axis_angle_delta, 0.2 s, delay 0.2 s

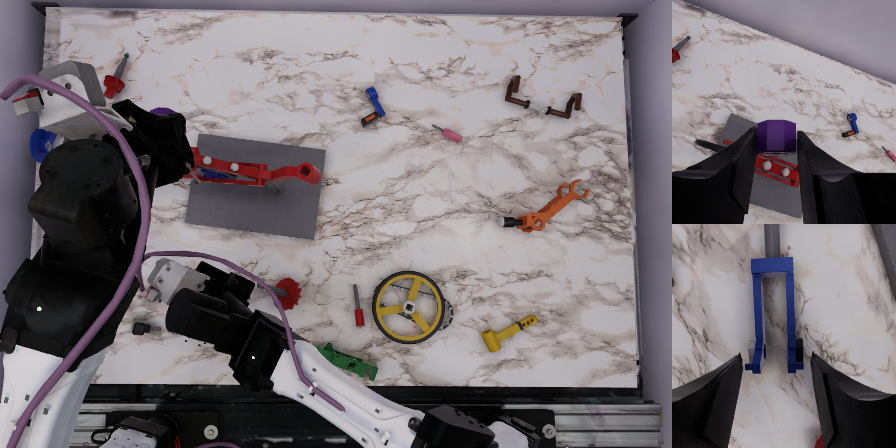R 244 202 58, 29 59 -75, 87 -48 -4, 56. L 468 201 322, 90 6 -42, 20 -93 30, 28. Camera 301 0 853, 8 -1 -100, 0 -100 1

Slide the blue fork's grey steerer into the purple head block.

right position: 0.1 1.3 0.1; rotation: 0.53 -0.71 0.47 2.5; gripper: 5.7
left position: 0.0 0.1 -0.1; rotation: 0.34 0.93 0.16 0.3; gripper: 0.0
